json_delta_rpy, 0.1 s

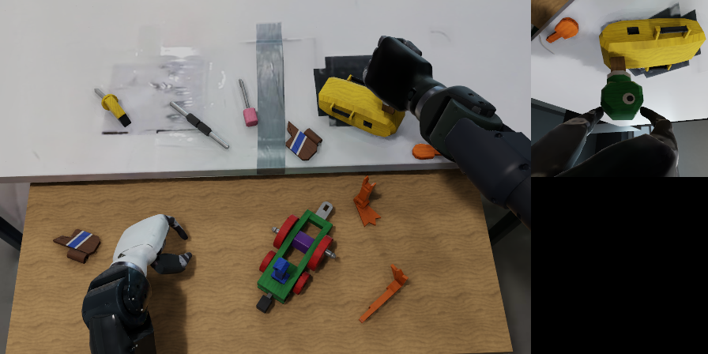R 661 -206 138, 59 -36 -72, 49 87 -3, 46, tips 0 96 172, 1 159 187, -13 98 116, -31 103 119, -51 105 116. L 425 130 -38, 21 -67 -71, 95 31 -1, 25, tips 37 92 174, 37 136 184, 37 94 119, 53 96 115, 70 102 112. Camera 126 -17 905, 42 2 -91, 4 -100 0

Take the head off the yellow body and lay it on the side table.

{"right": {"position": {"x": -0.3, "y": -0.2, "z": 0.4}, "rotation": {"roll": 0.0, "pitch": 0.1, "yaw": -0.1}, "grip": 0.00}, "left": {"grip": 0.35}}
